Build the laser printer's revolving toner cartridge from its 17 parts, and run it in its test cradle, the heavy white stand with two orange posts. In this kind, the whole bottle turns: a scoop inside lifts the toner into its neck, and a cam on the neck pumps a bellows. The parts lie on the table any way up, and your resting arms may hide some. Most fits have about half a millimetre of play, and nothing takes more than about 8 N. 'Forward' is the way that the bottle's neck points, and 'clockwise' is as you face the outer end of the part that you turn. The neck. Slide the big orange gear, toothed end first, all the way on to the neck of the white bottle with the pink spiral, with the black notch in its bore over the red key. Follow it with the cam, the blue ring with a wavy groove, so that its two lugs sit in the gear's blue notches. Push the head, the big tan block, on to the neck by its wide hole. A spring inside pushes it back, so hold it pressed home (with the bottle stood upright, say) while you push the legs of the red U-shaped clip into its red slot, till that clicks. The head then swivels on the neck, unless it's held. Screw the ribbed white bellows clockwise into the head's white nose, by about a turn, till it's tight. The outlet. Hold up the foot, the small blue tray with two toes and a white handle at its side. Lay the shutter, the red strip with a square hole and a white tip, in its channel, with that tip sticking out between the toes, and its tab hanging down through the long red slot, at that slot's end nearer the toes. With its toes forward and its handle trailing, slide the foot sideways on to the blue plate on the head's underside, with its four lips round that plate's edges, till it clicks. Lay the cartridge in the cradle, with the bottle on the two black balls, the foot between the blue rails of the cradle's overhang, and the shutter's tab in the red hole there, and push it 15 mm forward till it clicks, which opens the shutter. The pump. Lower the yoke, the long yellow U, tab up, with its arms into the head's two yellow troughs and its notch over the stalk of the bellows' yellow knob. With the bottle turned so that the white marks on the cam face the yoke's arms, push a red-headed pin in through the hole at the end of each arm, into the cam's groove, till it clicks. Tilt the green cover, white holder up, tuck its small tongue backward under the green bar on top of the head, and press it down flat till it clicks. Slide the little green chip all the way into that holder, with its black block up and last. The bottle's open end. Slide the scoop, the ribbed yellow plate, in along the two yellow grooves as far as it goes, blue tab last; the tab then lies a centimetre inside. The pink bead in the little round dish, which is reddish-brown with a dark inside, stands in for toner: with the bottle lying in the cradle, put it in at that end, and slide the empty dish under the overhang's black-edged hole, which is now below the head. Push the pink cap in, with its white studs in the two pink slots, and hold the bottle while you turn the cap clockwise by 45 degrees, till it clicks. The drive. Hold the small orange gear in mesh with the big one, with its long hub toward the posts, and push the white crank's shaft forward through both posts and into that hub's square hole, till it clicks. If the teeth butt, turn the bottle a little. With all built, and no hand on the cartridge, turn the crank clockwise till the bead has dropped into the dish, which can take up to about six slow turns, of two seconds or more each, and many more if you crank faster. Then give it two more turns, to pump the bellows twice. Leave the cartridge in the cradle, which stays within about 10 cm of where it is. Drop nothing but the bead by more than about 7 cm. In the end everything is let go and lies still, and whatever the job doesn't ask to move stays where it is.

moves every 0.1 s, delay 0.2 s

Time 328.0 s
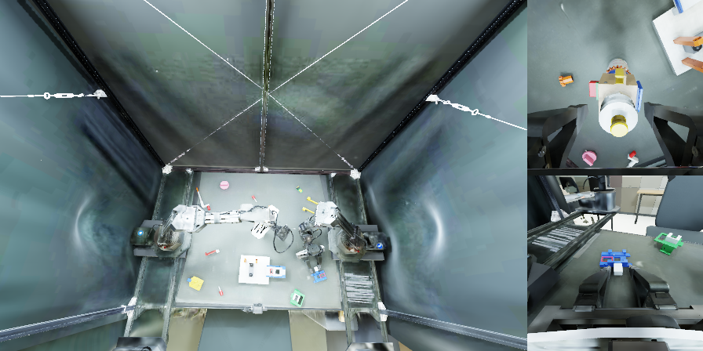C564 R579807262527527408404501472034 L510761313501600505557496582063

R502497500
R502497500
R502497500
R502497500
R502497500
R502498500
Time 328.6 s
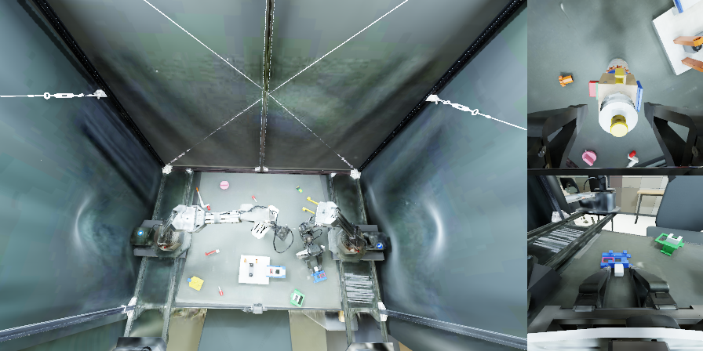C564 R580807262527527408404501472034 L510761313501600505557496582063

R502499500
hold
R501499500500501500472
R500499500500501500472
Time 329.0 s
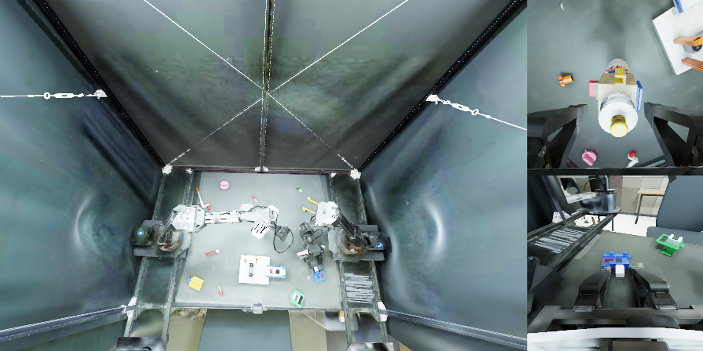C564 R580807262528526408404501471034 L510761313501600505557496582063

R499500500500501500484
R499500500500501500492
R499500500500501500492
R500500501500500500492
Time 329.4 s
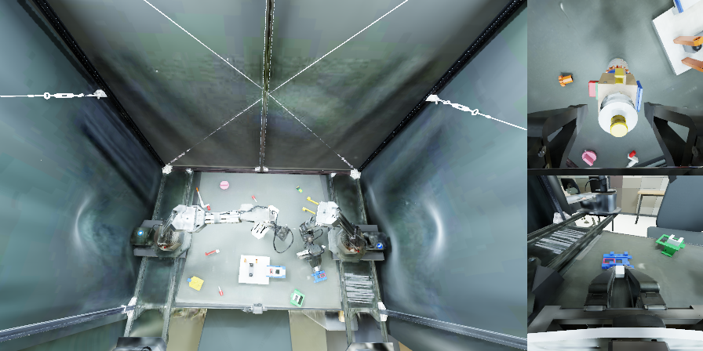C564 R580806262528526408404501471015 L510761313501600505557496582063

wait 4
R499487500 L501490500
R498473500 L501480499
R495466502501501505490 L502472499
R491466503502500510490 L503472498
R486469504504500515490 L503474499500501500500
R481471505505501519490 L502474499
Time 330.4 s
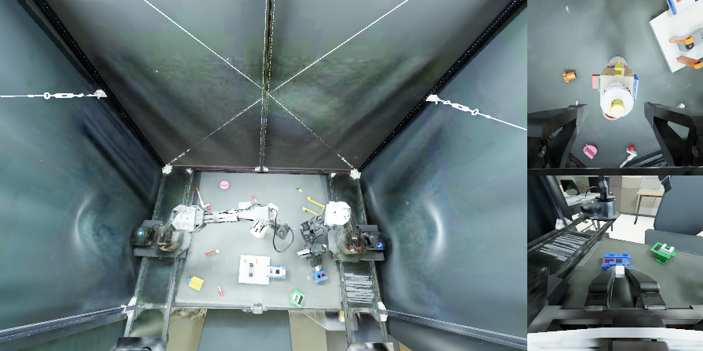C564 R579797262526528408404498472015 L510752313502600505556495582063

R478471506505502521490 L497476494501507499490
R477470507505502521490 L493479489501512498490
R475468507505503520490 L492486484502515498489
R472466508506504521490 L489491482502516499494
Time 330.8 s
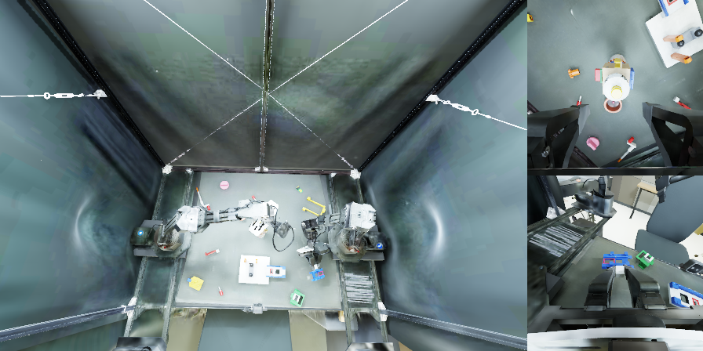C564 R574787264519539410407478471015 L509743312502600505559495580056

R477476506504503515490 L493498487502512500500
R476475507503503514490 L494502489502511502495
R474470508503504515490 L494505490502512502495
R475471508503504514490 L494505490502511502500
